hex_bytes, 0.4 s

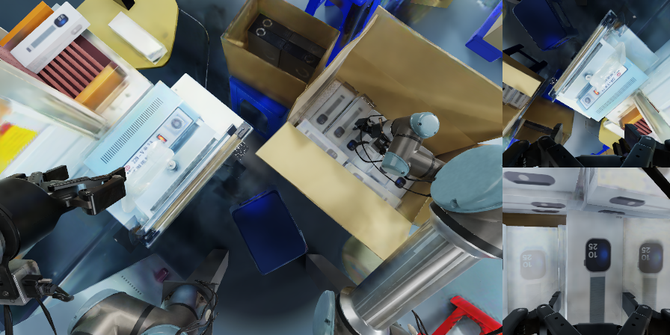R 437 977 266, -16 97 17, -72 -23 66, 88. L -255 365 44, 2 89 45, -100 0 4, 88. Camera 780, -2 99 14, 100 2 0

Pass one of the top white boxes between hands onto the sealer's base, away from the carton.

80A81B7FB800800800000800800800800800800000
